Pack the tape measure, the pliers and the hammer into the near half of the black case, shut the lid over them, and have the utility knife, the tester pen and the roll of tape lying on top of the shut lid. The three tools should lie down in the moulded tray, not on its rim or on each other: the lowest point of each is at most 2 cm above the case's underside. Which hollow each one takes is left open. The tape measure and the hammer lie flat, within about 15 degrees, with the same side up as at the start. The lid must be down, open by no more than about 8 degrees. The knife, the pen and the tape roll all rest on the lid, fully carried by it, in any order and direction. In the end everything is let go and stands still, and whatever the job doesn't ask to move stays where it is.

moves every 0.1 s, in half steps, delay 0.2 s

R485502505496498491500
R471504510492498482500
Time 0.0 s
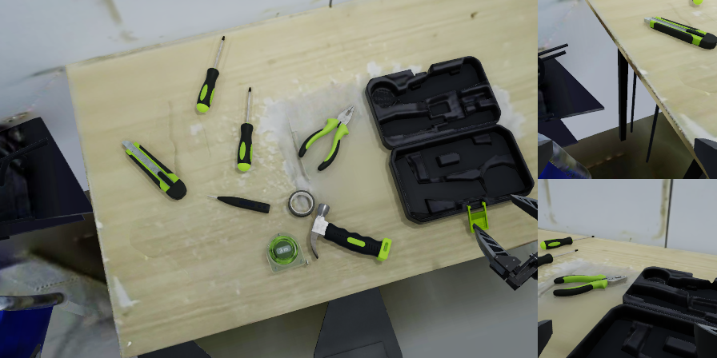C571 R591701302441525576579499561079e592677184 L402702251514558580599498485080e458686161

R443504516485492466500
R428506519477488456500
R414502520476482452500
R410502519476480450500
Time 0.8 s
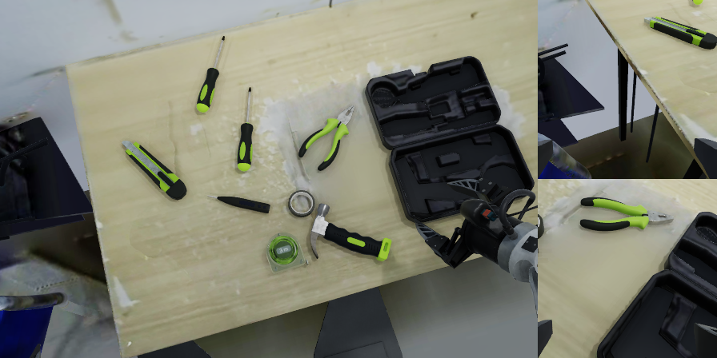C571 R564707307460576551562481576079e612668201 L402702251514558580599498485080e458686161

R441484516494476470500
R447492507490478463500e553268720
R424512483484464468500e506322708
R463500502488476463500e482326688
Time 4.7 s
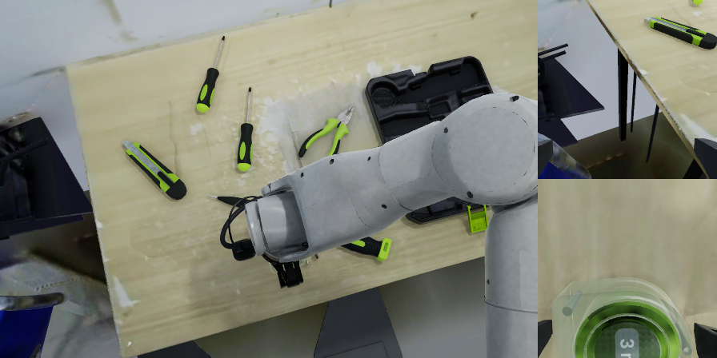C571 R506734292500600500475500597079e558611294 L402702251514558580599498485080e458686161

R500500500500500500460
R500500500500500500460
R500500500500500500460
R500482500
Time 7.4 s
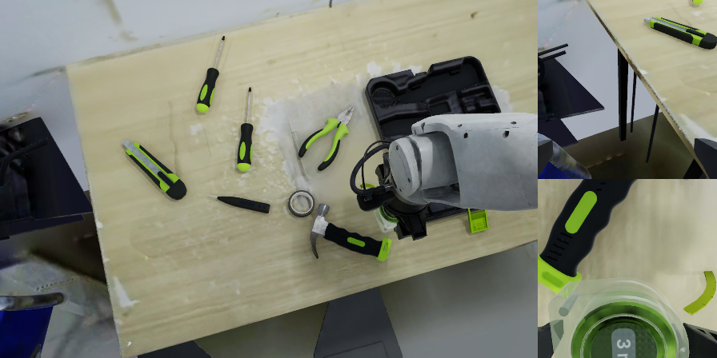C571 R562718310501600498475502597067e596593277 L402702251514558580599498485080e458686161

R630488553e560518460
R630490551503506503490
R624492549504506501490
R619492546
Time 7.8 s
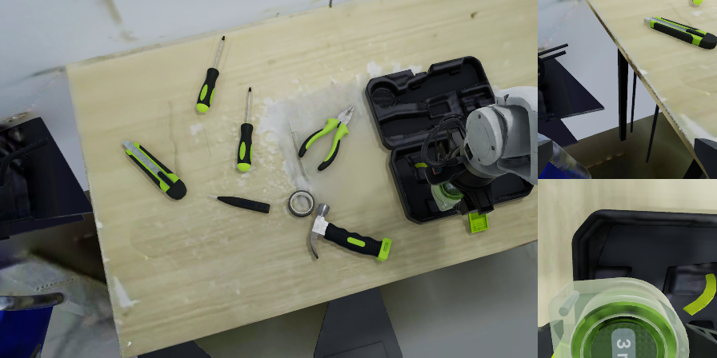C571 R588716320500600499476501597067e606595270 L402702251514558580599498485080e458686161

R599494536
R584498528
R556502516
R541504509
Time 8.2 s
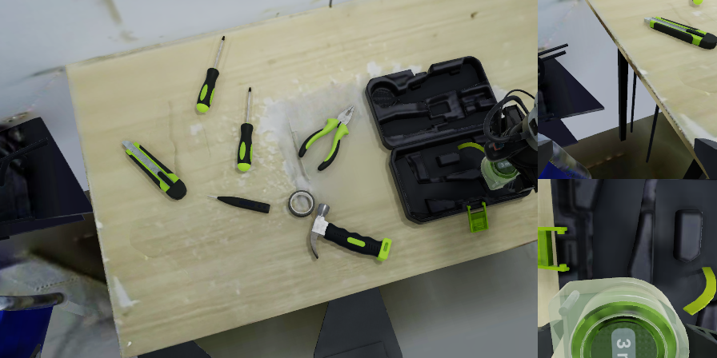C571 R608714328500600501477499597067e610598268 L402702251514558580599498485080e458686161

R518504502
R508504500e509510498
R502502498e507508495
hold
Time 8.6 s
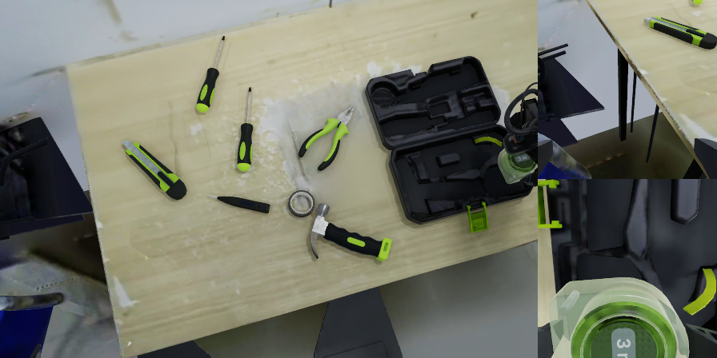C571 R613715329501600500477500597067e611599268 L402702251514558580599498485080e458686161

hold
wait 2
R498520498
R499538496
R501556488
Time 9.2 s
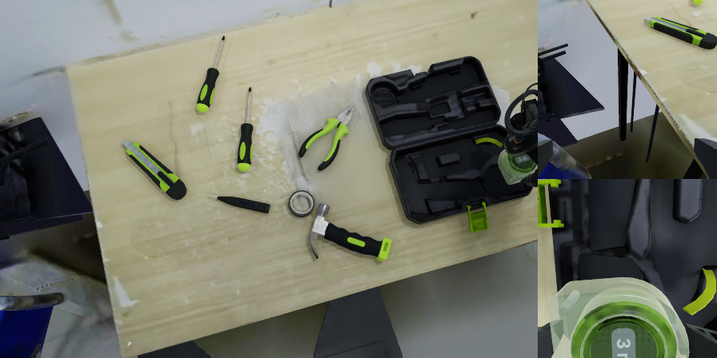C571 R613715330500600501478499597067e611601268 L402702251514558580599498485080e458686161

R503564488
R503558488496502499490
R504550489
R502536492
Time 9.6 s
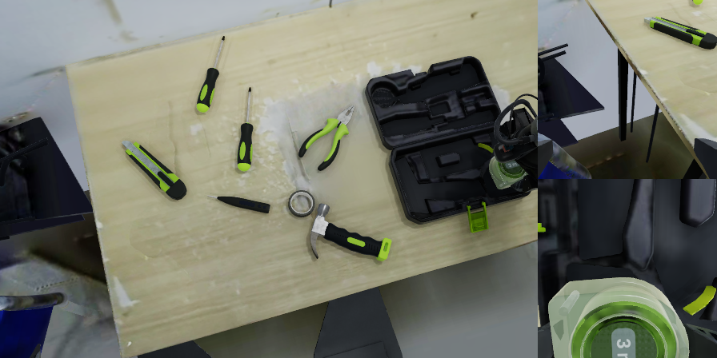C571 R612726329500600501478499598067e611606271 L402702251514558580599498485080e458686161

R501524494
R501512496
R500506498e505506497
hold
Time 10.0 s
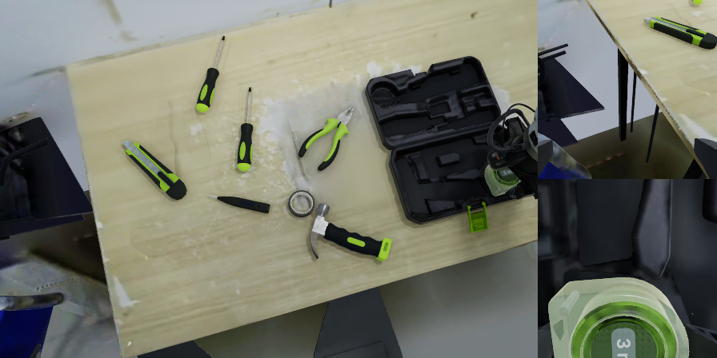C571 R613730328501600500478500598067e610609273 L402702251514558580599498485080e458686161

hold
hold
hold
hold
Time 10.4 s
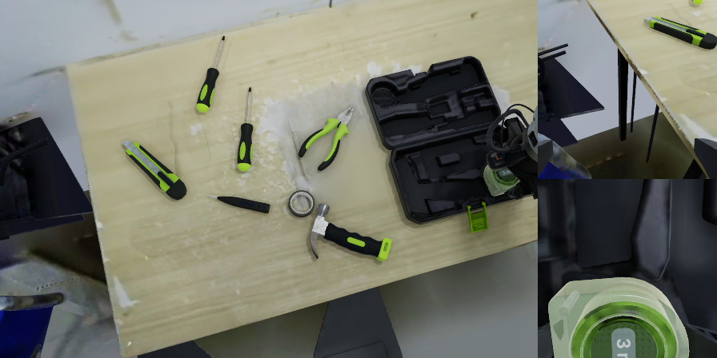C571 R613731328500600500478500598067e611609273 L402702251514558580599498485080e458686161

hold
hold
R500500500500500500514
R500500500500500500507
R500500500500500500506
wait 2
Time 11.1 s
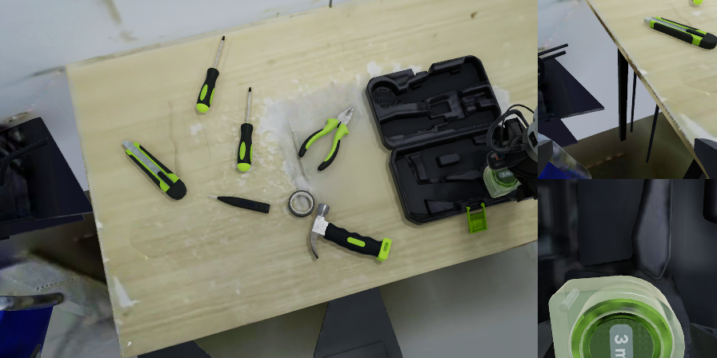C571 R613731328500600500478500598074e611609273 L402702251514558580599498485080e458686161

hold
R500476500
R500454500
R474422515503494503500
R450402524503488503500
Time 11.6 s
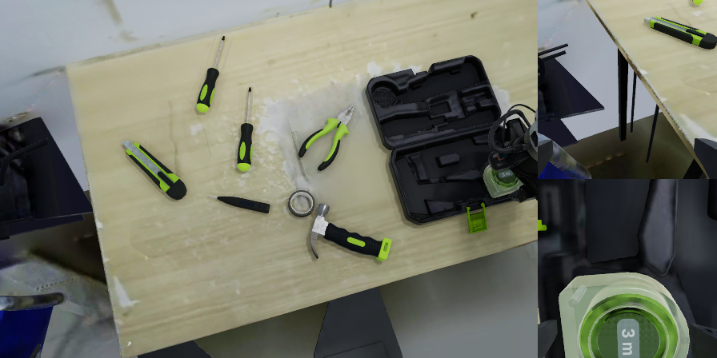C571 R613727327501600498479502598074e611607272 L402702251514558580599498485080e458686161

R408426539504478501500
R379460549504470501500e460484532
R366490541500464500500e449500548
R372504532498466498500
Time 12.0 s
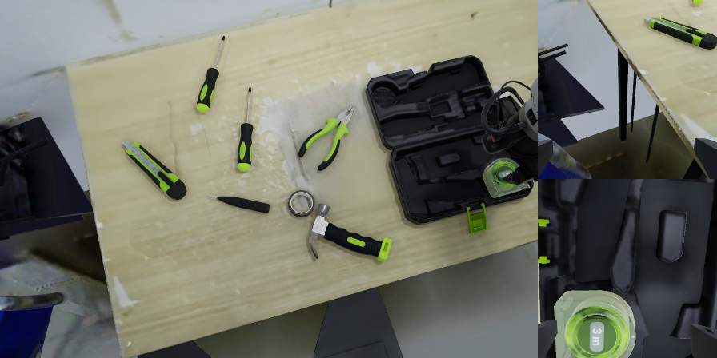C571 R597713334499600501465499594074e607600272 L402702251514558580599498485080e458686161

R372506532497466497500
R369502537498464498500
R369502537498464498500
R368504535498464498500e422528547
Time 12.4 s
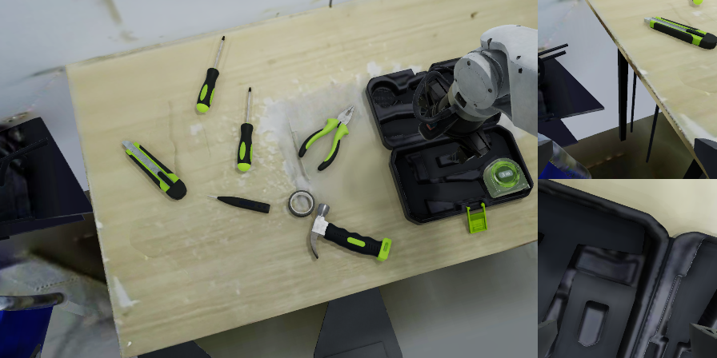C571 R571712342499600501444499583074e594601282 L402702251514558580599498485080e458686161

R373504536498466498500e426534541
R379508531498468500500
R398508527498474500500
R411504522498478500500
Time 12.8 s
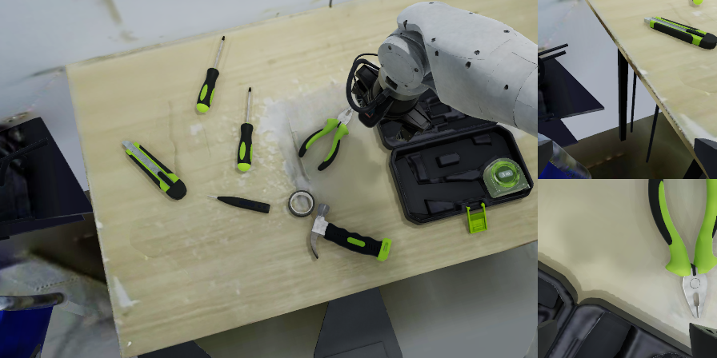C571 R546712350500600500427499568074e579605290 L402702251514558580599498485080e458686161

R440504514500484498500
R456504507500490498500
R479504502e489514504
R490502500e502510502
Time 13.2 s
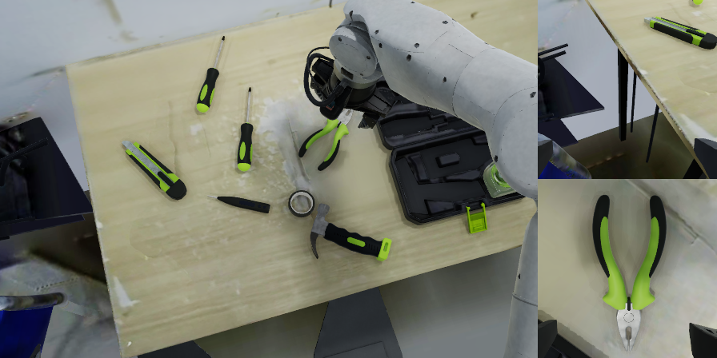C571 R533712353500600500420500560074e569609293 L402702251514558580599498485080e458686161

R500504498
hold
hold
hold
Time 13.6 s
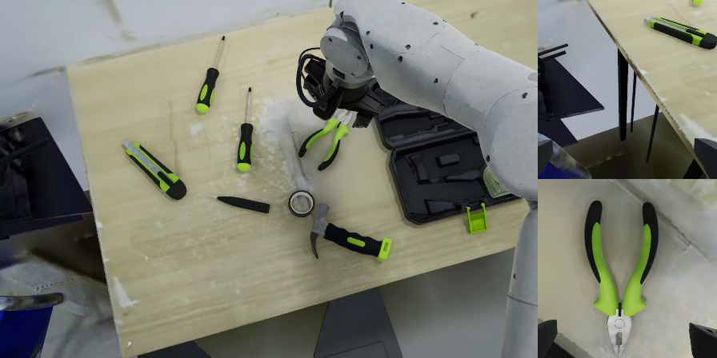C571 R532712353500600500419500559074e568611294 L402702251514558580599498485080e458686161

hold
R500524500500500502490
R502546500500502502490
R505578495498504500494
R505598495
R504594493
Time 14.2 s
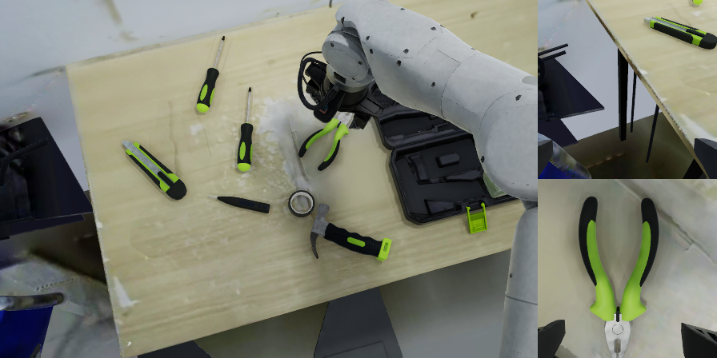C571 R532719354499600501420499560064e567615295 L402702251514558580599498485080e458686161

R502580490498502498500
R497554493e495546503
R497538493e500536500
R499520496
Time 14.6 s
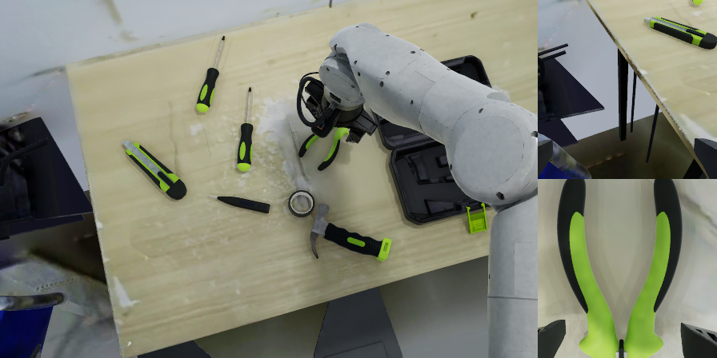C571 R533735354501600501421500561064e564625296 L402702251514558580599498485080e458686161

R505510497
R500500500
hold
hold
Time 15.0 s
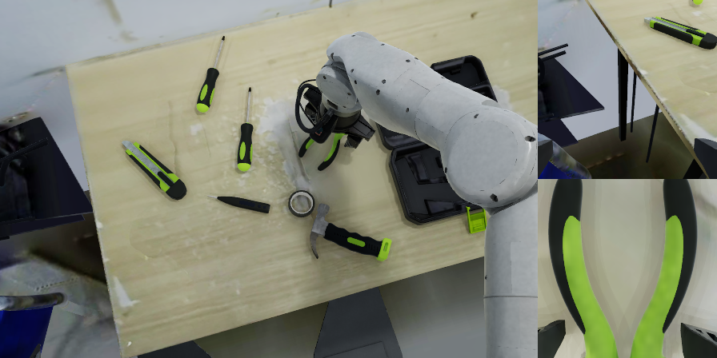C571 R533737353501600500421500562064e565628296 L402702251514558580599498485080e458686161

hold
R498500500500500502460
R498500500500500502460
R498500500500500500460
R500500500500500500460
R500500500500500500460
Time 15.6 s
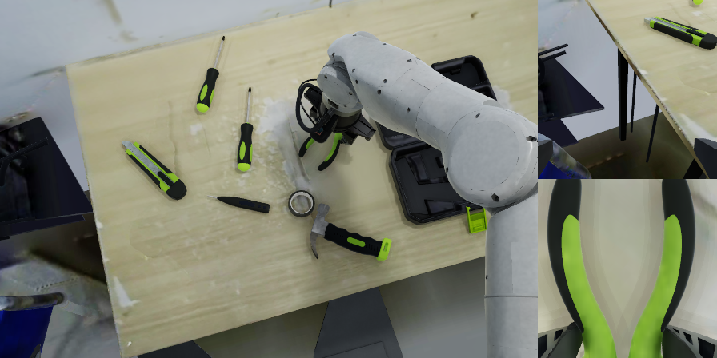C571 R533737353500600500421500561043e565628296 L402702251514558580599498485080e458686161

R498500500500500500460
R498484500
R500466500
R499442504
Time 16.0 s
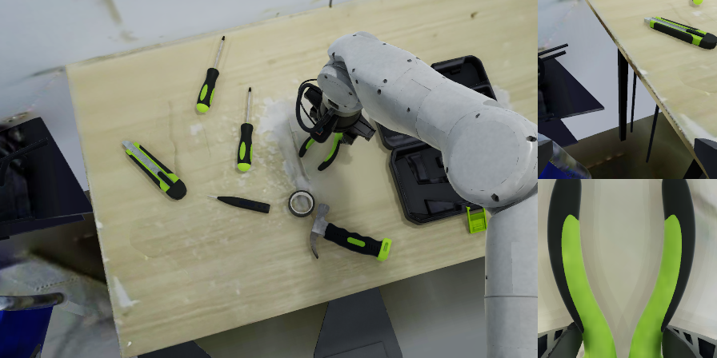C571 R533737353500600500421500561043e565626296 L402702251514558580599498485080e458686161

R498428508
R496440507
R498456508
R500478502
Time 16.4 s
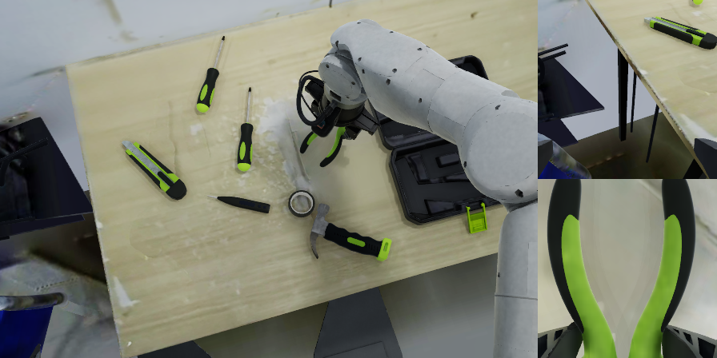C571 R533726353500600500421500561043e568621295 L402702251514558580599498485080e458686161

R499490504
R500496502
hold
hold
